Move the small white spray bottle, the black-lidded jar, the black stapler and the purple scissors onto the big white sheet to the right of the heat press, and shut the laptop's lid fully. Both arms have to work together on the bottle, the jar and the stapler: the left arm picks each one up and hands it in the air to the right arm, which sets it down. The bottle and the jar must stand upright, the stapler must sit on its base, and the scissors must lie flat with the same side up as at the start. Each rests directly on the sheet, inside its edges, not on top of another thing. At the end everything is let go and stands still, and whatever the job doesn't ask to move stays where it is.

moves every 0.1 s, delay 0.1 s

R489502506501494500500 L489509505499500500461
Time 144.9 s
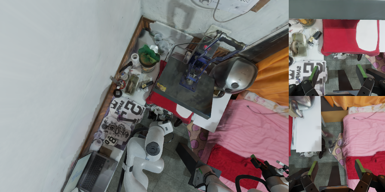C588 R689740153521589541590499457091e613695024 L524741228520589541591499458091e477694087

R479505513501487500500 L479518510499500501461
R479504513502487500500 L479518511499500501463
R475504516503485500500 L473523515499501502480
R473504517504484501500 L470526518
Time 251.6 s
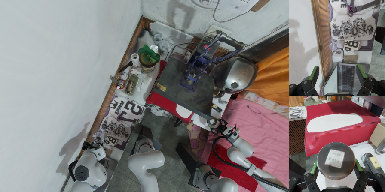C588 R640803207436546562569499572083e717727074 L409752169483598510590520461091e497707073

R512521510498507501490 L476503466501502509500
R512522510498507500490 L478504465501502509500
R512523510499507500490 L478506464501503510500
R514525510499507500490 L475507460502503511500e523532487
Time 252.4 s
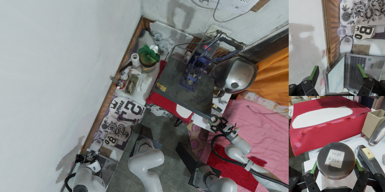C588 R645812211442546567576501565083e719733078 L394756150471594516586534462091e506719067

R511525508500505499490 L481506468501503509500
R510525508500505499490 L480506467501503509500
R509526508500504498490 L477506465500502509500e517513498
R510529508500504498490 L473508461500502509500e515510499
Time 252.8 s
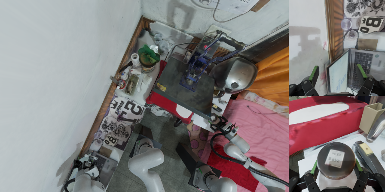C588 R648817212443546568578502563083e719737080 L388760141465591520584541463091e510725065

R509526507500504498490 L477505465499502508500
R509526506500504498490 L476507463498502507500
R508525506500503498490 L474507464498502507500
R508525505500503498490 L473508465498502507500e501503499
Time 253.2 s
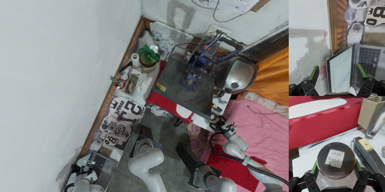C588 R649822214445546569579502562083e720741082 L381764132460589522581546464091e512728065

R508524505500503498490 L474507467498502506500e500502500
R507519504500503498490 L482503475497502505500
R506517503500502497490 L484502477496501504500
R506516502500502497490 L485501480495501504500
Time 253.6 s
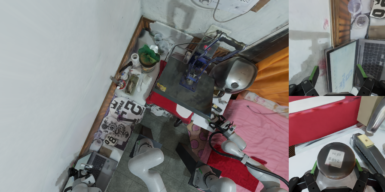C588 R649826215445545570579502561083e720745083 L375767126458587525580549465091e511729064

R506515501500502497490 L485501481495501504500
R506515501500502497490 L485501482495501503500
R506514501500502497490 L486500483496502503500e496492502
R506514501500502497490 L486499484495502503500e496491502
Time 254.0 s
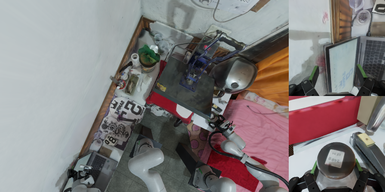C588 R650828215445545570579502561083e720746083 L373769124457587525580550466091e511730064

R506514501500502497490 L487499484495502503500
R506514501499502497490 L488500484494501502500
R506513501499502497490 L488499484494501502500
R506512500499502497490 L490498485494501502500
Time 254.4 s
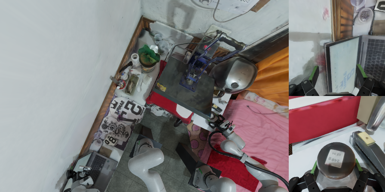C588 R650829215445545570579502561083e720748083 L371770122457586527579550466091e510730064

R506511500499502497490 L491496486494501503500
R506511499499502497490 L493496487493501503500
R506511499499502497490 L494495488493501502500
R504509499500501497490 L495495488493501502500
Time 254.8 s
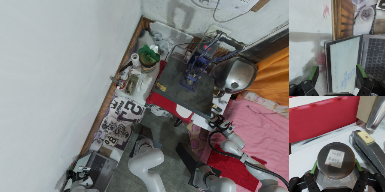C588 R650830215446546571580502560083e720748084 L370771122456586527579551466091e509731064

R503506500 L495495488493501502500
R503505499 L496496490494501502500
R503505499 L497496493496500501500
R503505499 L499497496497500500500
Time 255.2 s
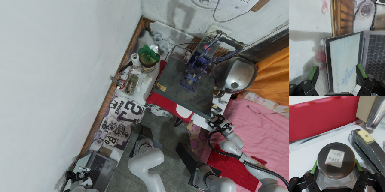C588 R650830216447546571580500560083e720748085 L368770119455586524578551463091e509729064

R503505499 L500498498
R503505499
R503505499
R503505499
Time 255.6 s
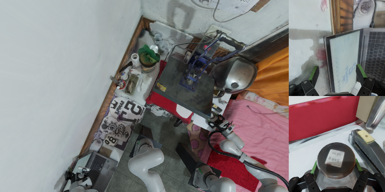C588 R650830216447546571580500560083e720748085 L368770119455587521578550462091e509727064

R503505499
R503505498
R502504499 L500505501
R501502499 L499509502
R501502499499500500514 L498516502
R501502499499500500509 L497521503
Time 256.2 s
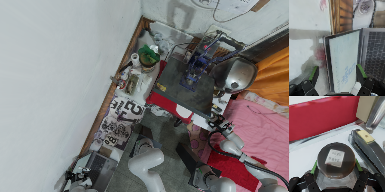C588 R650830216447546571580500560083e720748085 L368771118456587521578549462091e509727064

R501502499499500500509 L497524504
R501501499499500500505 L498525505
R498496500 L511520500
R496494500 L525515495500500499500
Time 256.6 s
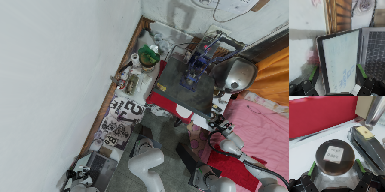C588 R651832215447547571580500559091e720748085 L367778118457588521579548462091e509728064

R499492496 L538509489499500498500e539502506
R502489492 L548507484499500496500
R504488489 L556508481498500494500
R506486485 L561512478498500491500
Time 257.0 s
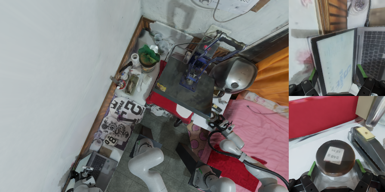C588 R651832216447547571580500559091e720748085 L374778114456588520579548461091e516728066

R506485482 L564516478497500490500
R506485479 L564519478498500488500
R504487481 L553518486499501490500
R504487480 L551520488499501490500e537502516
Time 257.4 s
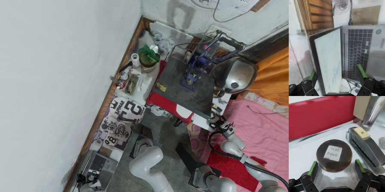C588 R654830213448546572581500558091e720747081 L388780106463592515582540460091e528727069

R504487480 L551520490500501490500e535501517
R505486479 L554521489499501489500
R504488481 L546517493499501491500
R507485478 L546520493499501491500
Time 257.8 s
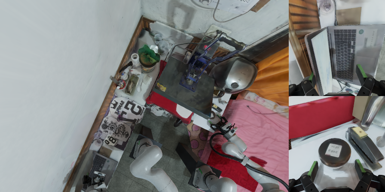C588 R655828211448546572581500558091e720746076 L399784101469594512585533459091e536727073

R510482476 L546523493499501490500
R513480473 L550527491498501489500
R511482475 L542523495499501491500
R517478474 L540528495499500491500
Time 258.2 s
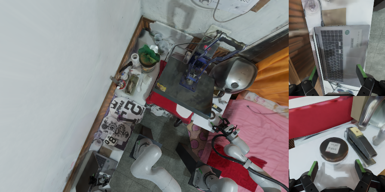C588 R659824207448545572581500558091e719743069 L409789096476597509587525458091e543727077

R522474474 L539533495499500491500
R528470473 L541539493498501490500
R522475475 L534534495497501492500
R523475474 L532537495497501492500
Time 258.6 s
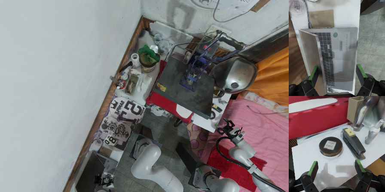C588 R668817203448545572581499559091e717740059 L417797093483598508589519458091e547727079

R523474474 L531540495496501492500
R526471474 L532546494496501491500
R521476477 L527538497497501492500
R522475477 L523539499497501493500
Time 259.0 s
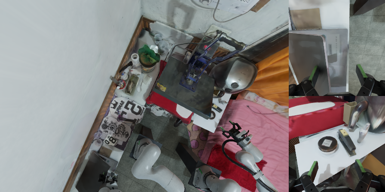C588 R676810198448545572580498560091e713736048 L423808090490599505590511458091e549727081

R523475477497500501500 L519541500497501494500
R523474478497500502500 L517543500497501494500
R522477479497500502500 L514540502497501495500
R520480482496500502500 L510533503498500495500
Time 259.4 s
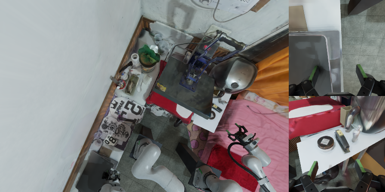C588 R684803193448545573580497560091e709734040 L428819088495600503590506456091e548727080

R516484485496500502500 L507526504498500496500
R512486488496500502500 L504520503498499497500
R509488489496500503500 L503517502498498498500
R507490490496500503500 L502515502498498498500
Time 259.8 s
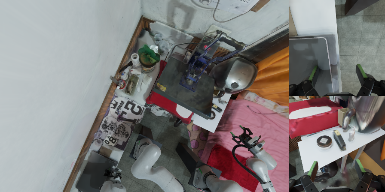C588 R689799191448545573580497559091e706733035 L429825089498600502589503455091e545727078

R507491490496500503500 L502513502
R507491490496500502500 L502513502
R506491489497499502500 L502512502
R506491489497500503500e492493491 L502512502
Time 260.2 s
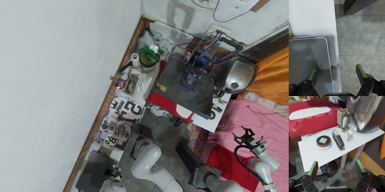C588 R691798190448545573580497559091e705733034 L429827089499600501589502455091e544727078

R504493490497500503500 L502510502
R502494492497500503500 L502508502
R499494493497500503500 L502507502
R498494494497500503500 L502507502
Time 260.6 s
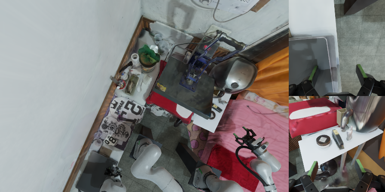C588 R693797189448546572580497559091e704733033 L429828089499600501589502455091e544727077

R498495494497500503500 L502507502
R498495494497500503500 L503507502
R499496494497500502500 L503507502
R500498495 L504507502
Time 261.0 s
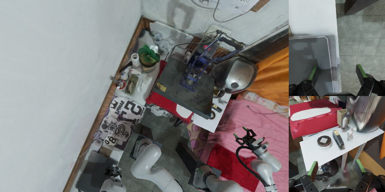C588 R692796188447545572580499560091e703732032 L429828089498600501590502456091e544727077

R500500496 L504507502
R499501498 L504507502
R498501499 L504507502
R498501500 L504507502
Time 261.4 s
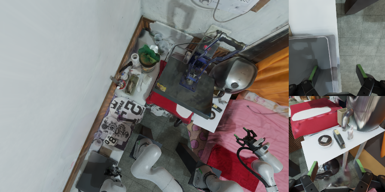C588 R693796187447547571580501559091e703731032 L429828089498600501590502456091e544727077

R497500501 L504507502
R498500501 L504507502
L504507502
L504507502
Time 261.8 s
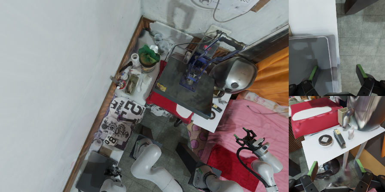C588 R692796187447547571580501560091e703730032 L429828089498600501590502456091e544727077

L504507502
L504507502
L504507502
L504507502
L504507502
L504507502
L502490507
L501473511
L500455526499498497500
L502441539499498497500
L505440553498498497460
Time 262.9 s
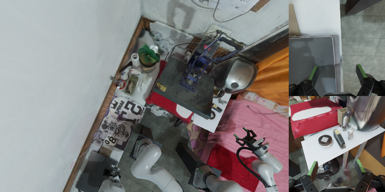C588 R692796187447547571580500559091e703730032 L426819093498600501590502457091e543724078

L509445560498498497460
L512458559499497497460
L513467553499497496471
L512473549500497496487
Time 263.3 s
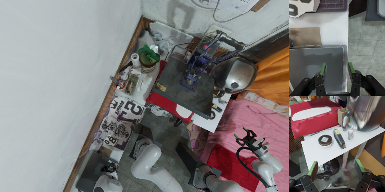C588 R692796187447547571580500559091e703730032 L427804109499600498591500459048e541719079

L510481535500498497500
L509481535500498497500
L509481538500498497500
L510478544500498497500
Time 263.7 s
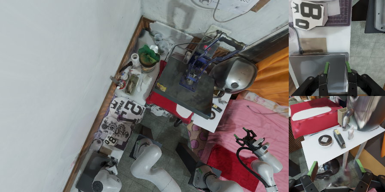C588 R692796187447547571580501559091e703730032 L428799120500600498592499461043e538717078

L509482535500499497500
L509483536499498497500
L510483538500498497500e480493493
L510482544500497497500e475491492
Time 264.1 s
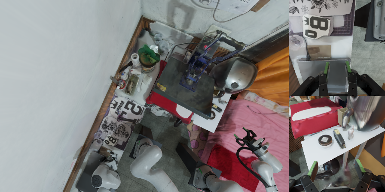C588 R692796187447547571580501559091e703730032 L428795131500600497592499462043e532715076

L510485535500498497500
L510486536499498497500
L510485538499498497500
L510484543499497497500
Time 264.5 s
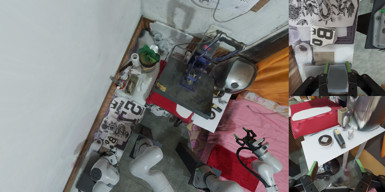C588 R692796187447547571580501559091e703730032 L429791143501600497593498463043e524712074

L509486533499498497500
L507488535499498498500e471483501
L505488538500497498500e468481504
L505486545500496499500
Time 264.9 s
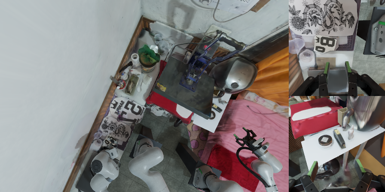C588 R692796187447547571580501559091e703730032 L431789153501600495594497465043e516708074

L504487535500497499500
L504490536499497499500
L504492539499496499500
L504492544499495499500
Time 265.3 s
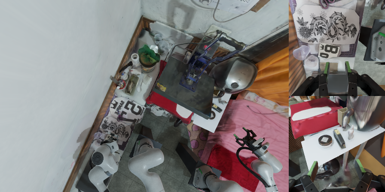C588 R692796187447547571580501559091e703730032 L432787165500600496595499467043e506703076

L503493535499496499500
L503496536498496499500e468473522
L503499539499495500500e467472526
L504500545499495500500
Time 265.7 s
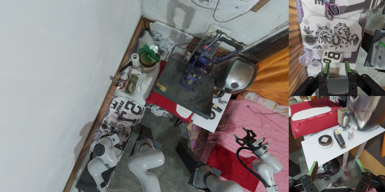C588 R692796187447547571580501559091e703730032 L433787177498600495596500471043e496696081

L504500535499496499500
L504504534498495500500
L503508536498494501500
L503512541499494501500
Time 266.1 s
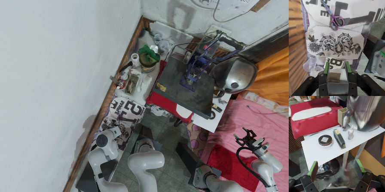C588 R692796187447547571580500560091e703730032 L434789188495600494596503474043e488689089

L503510532498495500500
L502514532498494500500
L501517533498492501500
L501521537499491501500
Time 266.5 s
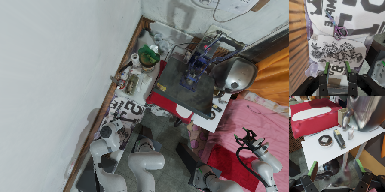C588 R692796187447546571580500560091e703730032 L435794198492599493597506478043e482681102

L500516529499492500500
L499519529499490500500
L498522531500488500500
L499526534501485499500
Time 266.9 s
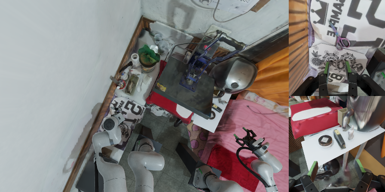C588 R692796187447546571580500560091e703731032 L436800208491599493599508485043e479675117

L498521526500488499500
L496523523500486499500
L495523522502484499500
L495523521503483498500
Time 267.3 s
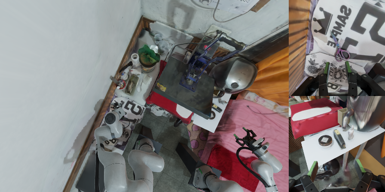C588 R692796187447546571580500560091e703731032 L437808216493600494600507497043e479671133

L494522516504483498500
L494519513504484498500
L494516510504486498500
L495513508503488498500
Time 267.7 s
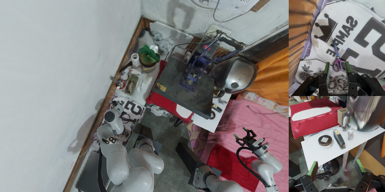C588 R692796187447546571580500559091e703731032 L437815220496600497599505514043e482670147

L495509505502492498500
L495508503503493499500
L495507503503493498500
L496508503504492498500
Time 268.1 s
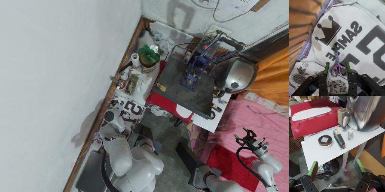C588 R692796187447546571580500559091e703731032 L436818222497600500597503523043e485670155

L497509501504492498500
L497508500503494499500
L498506498502496499500
L500504498
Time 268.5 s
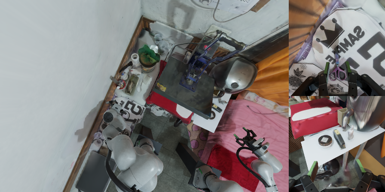C588 R692796187447546571580500559091e703731032 L435820222498600502596502529043e488671160

L502502499
L503501500
L503501501
L503501500
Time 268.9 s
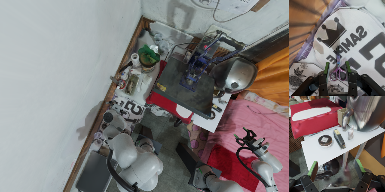C588 R692796187447546571580500559091e703731032 L435820222498600502595501530043e489671162

L502501500
hold
hold
hold
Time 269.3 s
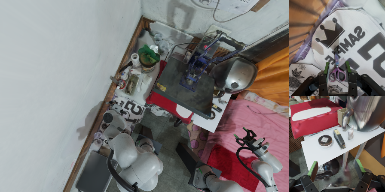C588 R692796187447546571580500559091e703731032 L436820223499600503595500530043e489671162

hold
hold
hold
hold
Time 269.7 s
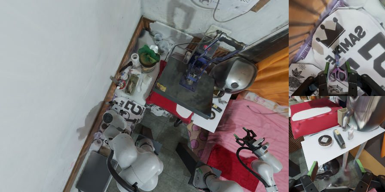C588 R692796187447546571580500559091e703731032 L436820222499600503595500530043e489671162

hold
L500503499
L499505498
L498508496
L497510494499499501500
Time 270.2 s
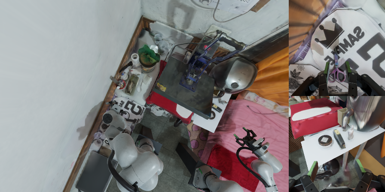C588 R692796187447547571580500559091e703731032 L436821223500600505595498530043e490671163

L496511494498498502500
L496510495498498502500
L497510496
L497510497
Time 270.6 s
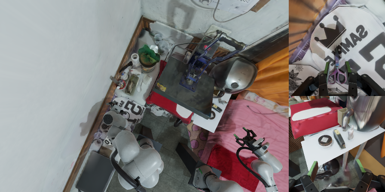C588 R692796187447547571580500559091e703731032 L436824221500600505595499532043e492672168

L497508498
L496508499
L496508500
L496508502
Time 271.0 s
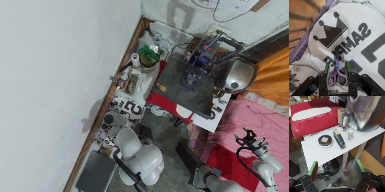C588 R692796187447547571580500559091e703731032 L436827220499600504595499533043e493674172

L495508502
L495509503
L495509504
L495509504
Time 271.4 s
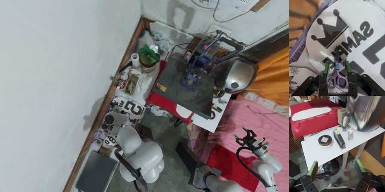C588 R692796187447547571580500559091e703731032 L436829220499600504595499533043e493675174

L495509504
L500500500500500500500
L500500500
L501499499
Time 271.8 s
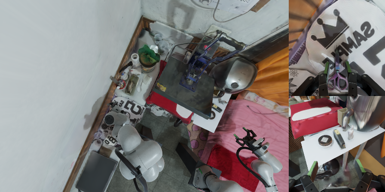C588 R692796187447547571580500559091e703731032 L436830221499600506594499533043e493675176

L501498499
L501497499
L502496499
L502496499
L502497499
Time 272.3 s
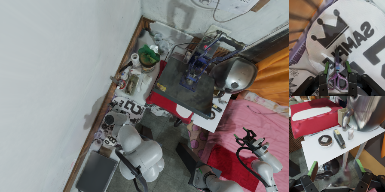C588 R692796187447547571580500560091e703731032 L436829221499600506595499533043e493675176

L502497499
L502497499
L502497499500500500460
L503498499500499499460
